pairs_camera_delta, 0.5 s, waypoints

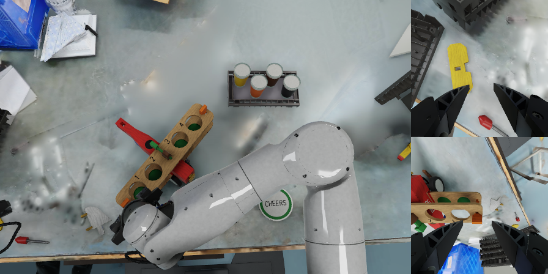R -189 170 828, -39 0 92, -63 73 -26, 59. L -585 221 954, -12 10 99, 83 -53 16, 59. Camera 1026, 0 -34 -94

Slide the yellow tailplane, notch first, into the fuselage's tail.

R: position x=+0 y=+0 z=+0 rotation rx=+0.1 ry=+0.0 rz=+0.0 grip=+1 | L: position x=-31 y=+34 z=-3 rotation rx=-2.3 ry=-4.5 rz=-8.4 grip=+1
